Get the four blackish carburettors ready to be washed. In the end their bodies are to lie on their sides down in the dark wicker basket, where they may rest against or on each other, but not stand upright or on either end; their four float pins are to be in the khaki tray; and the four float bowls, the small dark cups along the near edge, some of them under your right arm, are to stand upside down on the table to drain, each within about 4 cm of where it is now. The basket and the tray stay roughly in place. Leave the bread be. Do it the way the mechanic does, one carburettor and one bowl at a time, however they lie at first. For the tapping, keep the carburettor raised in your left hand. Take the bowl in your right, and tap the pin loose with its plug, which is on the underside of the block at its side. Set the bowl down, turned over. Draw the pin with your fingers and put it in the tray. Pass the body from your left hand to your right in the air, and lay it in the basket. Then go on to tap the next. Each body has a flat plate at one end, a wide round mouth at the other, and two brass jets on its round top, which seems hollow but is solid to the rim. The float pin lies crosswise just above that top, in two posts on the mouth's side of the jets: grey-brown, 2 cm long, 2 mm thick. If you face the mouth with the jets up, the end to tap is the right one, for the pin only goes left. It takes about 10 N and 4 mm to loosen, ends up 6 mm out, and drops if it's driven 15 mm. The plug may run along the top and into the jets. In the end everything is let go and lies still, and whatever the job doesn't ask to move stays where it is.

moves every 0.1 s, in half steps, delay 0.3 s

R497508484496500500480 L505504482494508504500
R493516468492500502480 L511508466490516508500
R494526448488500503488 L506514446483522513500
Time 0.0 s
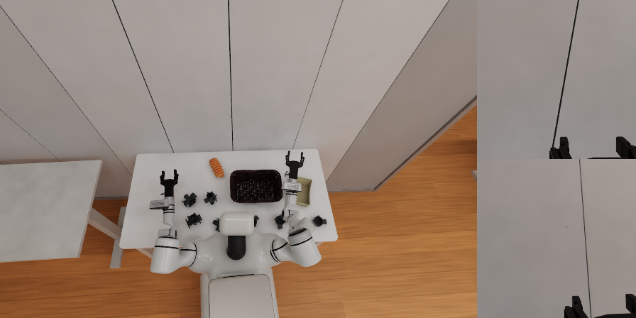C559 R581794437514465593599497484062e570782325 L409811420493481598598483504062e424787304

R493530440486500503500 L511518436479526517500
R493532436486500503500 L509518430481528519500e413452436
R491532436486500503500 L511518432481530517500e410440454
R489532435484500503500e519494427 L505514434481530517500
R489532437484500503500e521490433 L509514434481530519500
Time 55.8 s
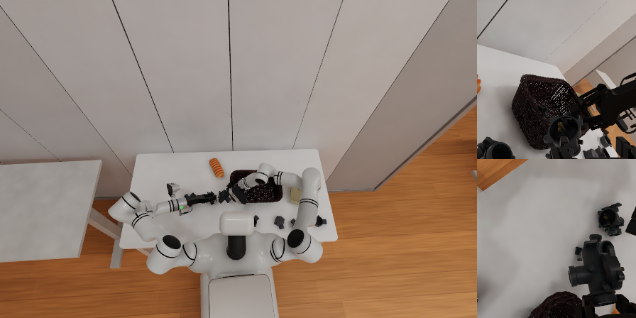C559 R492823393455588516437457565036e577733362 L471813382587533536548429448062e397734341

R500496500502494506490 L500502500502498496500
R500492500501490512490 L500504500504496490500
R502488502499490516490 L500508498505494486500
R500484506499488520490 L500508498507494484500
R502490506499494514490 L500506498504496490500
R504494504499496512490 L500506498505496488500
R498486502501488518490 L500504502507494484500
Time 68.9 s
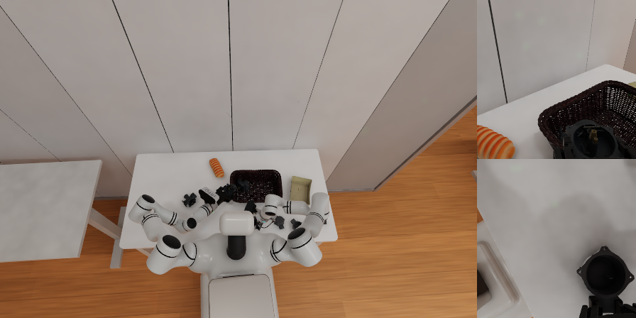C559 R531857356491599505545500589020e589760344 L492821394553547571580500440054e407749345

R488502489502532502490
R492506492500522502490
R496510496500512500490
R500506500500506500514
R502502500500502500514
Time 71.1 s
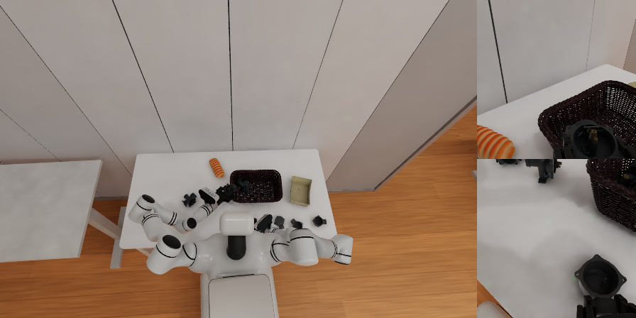C559 R527856355459580544573500569032e604766300 L492821394553547571580500440054e407749345

R500502494525500525500
R498502494525502527500
R496500494521504525500
R496498498519504523500
R496496500509502514468
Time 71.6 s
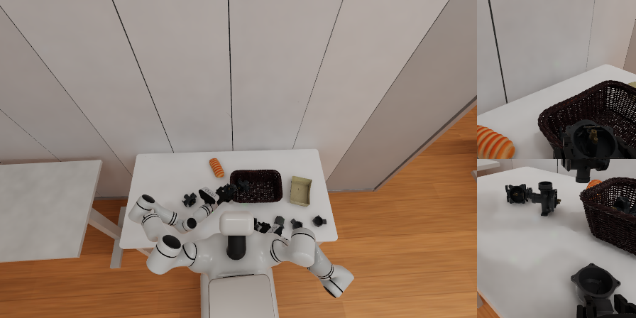C559 R528856355443556560572498570032e594769274 L492821394553547571580500440054e407749345

R498500500502502504468
R498496502500500500481
R498498502500500502481
R498498500500500500481
hold
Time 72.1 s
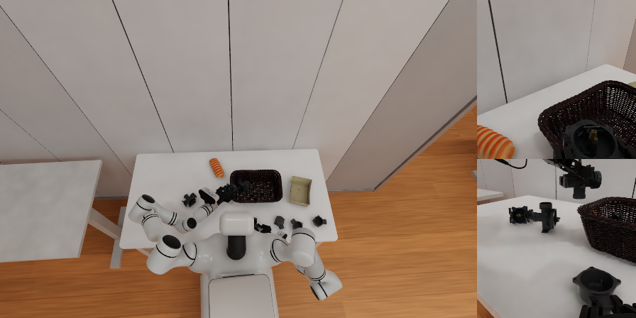C559 R528856355438543566573500568020e584775272 L492821394553547571580500440054e407749345

hold
hold
hold
R500472500
R500442502
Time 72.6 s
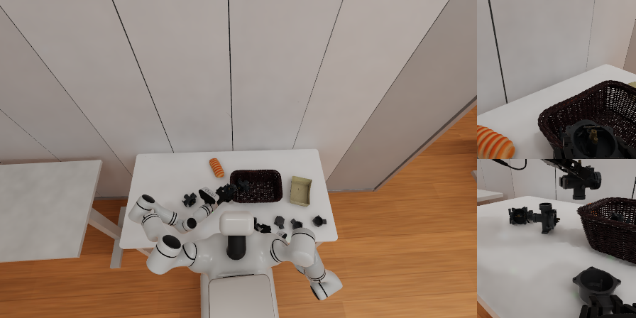C559 R528855355438543566573500568020e585773271 L492821394553547571580500440054e407749345

R500410504502500502490
R502396502
R500398506
R497406512
R489428526
R482444537502500500490
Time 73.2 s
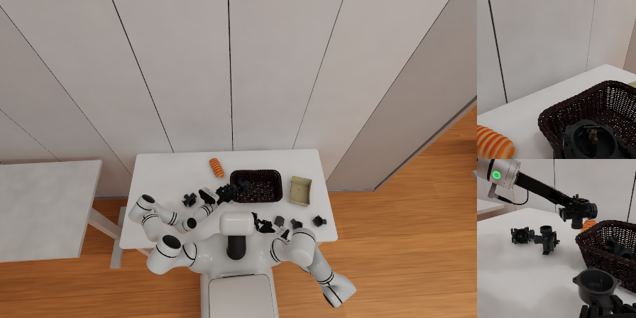C559 R527836356438542566573501568020e593764267 L492821394553547571580500440054e407749345

R476458551
R472462555504498502490
R469464557
R471466557
R469464557504500502490
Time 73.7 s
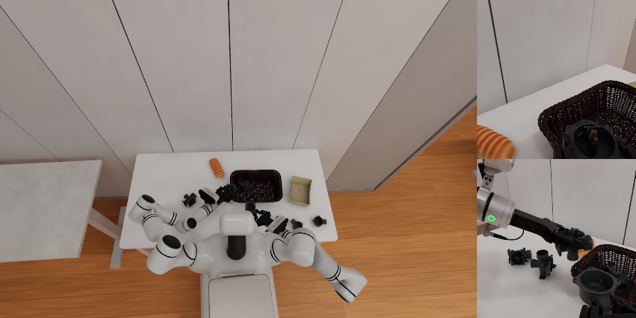C559 R524821365438541567574501567020e602759272 L492821394553547571580500440054e407749345

R469464557
R467462557
R467460557
R469462557504500502490
R469464557
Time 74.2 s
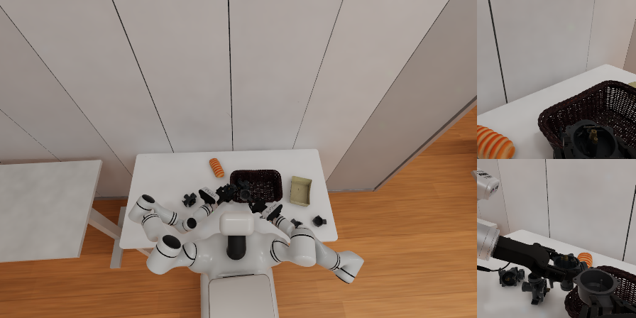C559 R517813379438540568574501567020e606763288 L492821394553547571580500440054e407749345

R469464557e498500584
R469464557e496494586
R468468553504498500490
R466474549
R457492532
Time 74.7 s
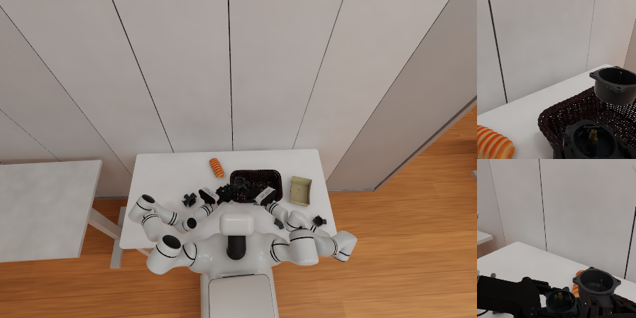C559 R510804393438538568575502567020e605766307 L492821394553547571580500440054e407749345

R447504518
R464506506
R470506501
R470512501
R466512499
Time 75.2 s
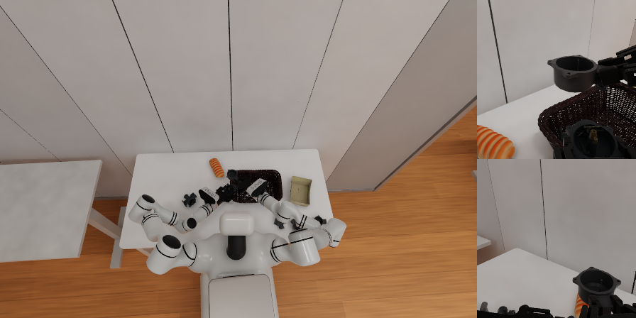C559 R500802401437537568574502567020e599769320 L492821394553547571580500440054e407749345

R472508501
R482504499
R486502499
R486504501
R484506501
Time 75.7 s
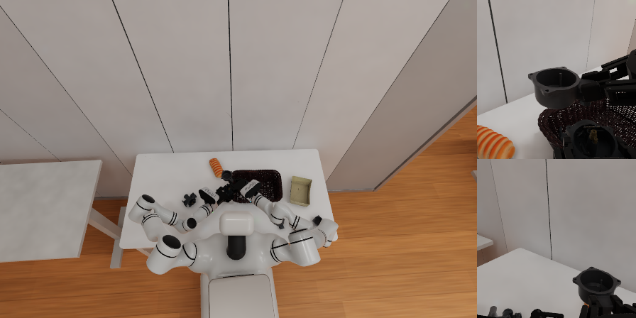C559 R493804401437537569574502567020e593773321 L492821394553547571580500440054e407749345

R484504499
R486504499
R486504499
R492502502
R496500502
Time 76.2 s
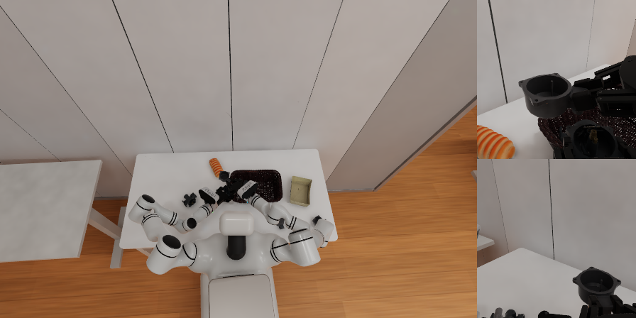C559 R490806401437537569574502567020e590775321 L492821394553547571580500440054e407749345

hold
hold
hold
hold
hold
